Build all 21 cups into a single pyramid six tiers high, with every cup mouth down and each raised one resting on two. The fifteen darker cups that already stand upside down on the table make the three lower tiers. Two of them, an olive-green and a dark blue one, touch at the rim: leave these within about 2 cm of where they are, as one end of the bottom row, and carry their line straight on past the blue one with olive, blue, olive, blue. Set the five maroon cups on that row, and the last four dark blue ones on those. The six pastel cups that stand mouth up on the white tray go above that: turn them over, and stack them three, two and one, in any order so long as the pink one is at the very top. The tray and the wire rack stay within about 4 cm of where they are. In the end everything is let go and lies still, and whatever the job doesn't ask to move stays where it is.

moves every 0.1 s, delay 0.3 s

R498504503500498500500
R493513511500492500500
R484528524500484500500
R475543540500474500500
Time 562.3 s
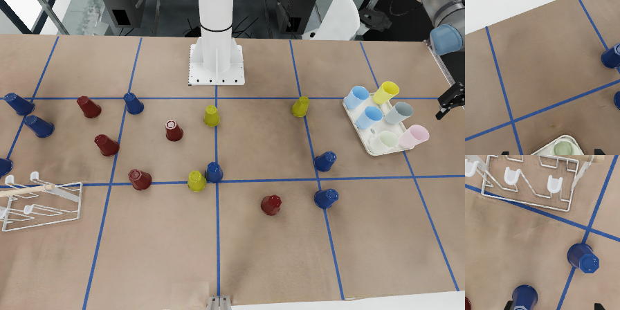C566 R313646333500600502406500466088 L665625334500596473405508529088

R466556557500465500500
R458564574499457500500
R454566588499451500500
R451562600499447499500
R452554606499446499500
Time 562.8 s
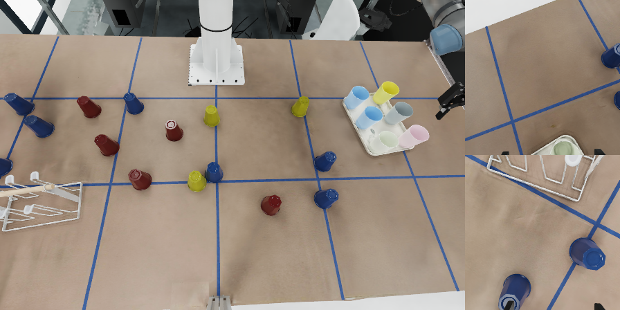C566 R308655341499600502415501448088 L665625334500596473405508529088

R454543607499448499500
R459532601499453499500
R466521587500460499500
R475513567500470499500
R484507544500481500500
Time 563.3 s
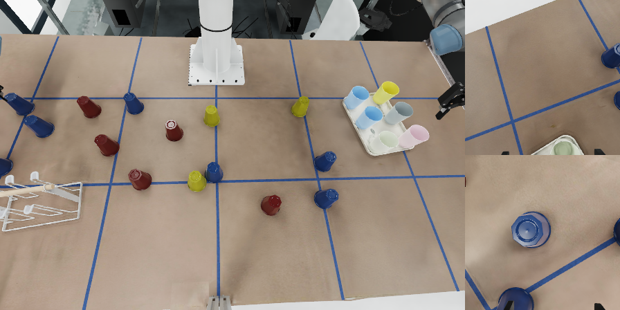C566 R295673370500600500453500412088 L665625334500596473405508529088

R490504526500489500500
R494502514500495500500
R497501507
R498500503
R499500502
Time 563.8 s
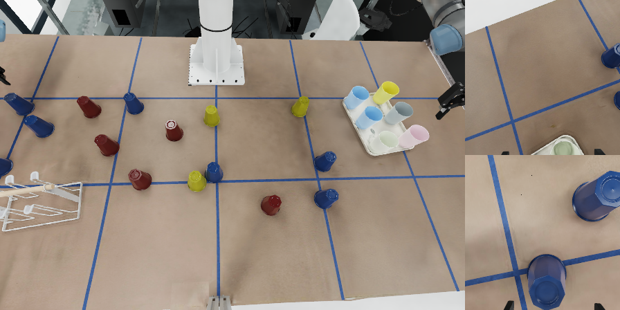C566 R288677389500600500481500402088 L665625334500596473405508529088

hold
hold
L495502497
L482509491502503499500
L460520481504506497500
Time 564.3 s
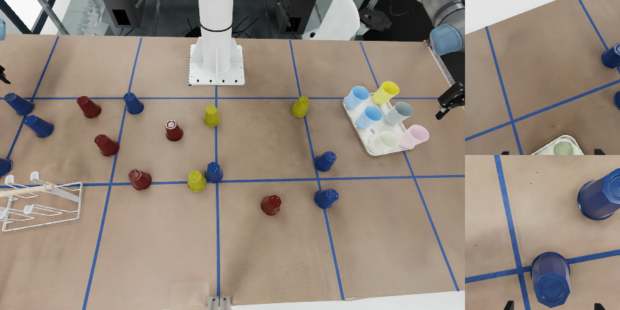C566 R287677391500600500482500402088 L665625334500596473405508529088

L432533470506510496500
L401547463508514494500
L414541470506512495500
L388551471507515495500
L360561478508517495500
L382550484507514496500
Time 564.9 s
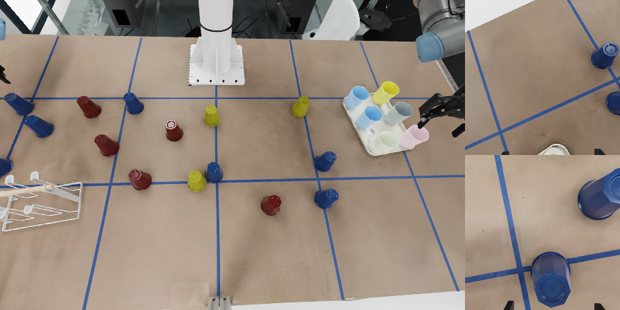C566 R287677391500600500482500402088 L651632328501597477408510537088

L352560494508517496500
L387544500506513497500
L354554512507517497500
L387541513505513497500
L352550529506517497500
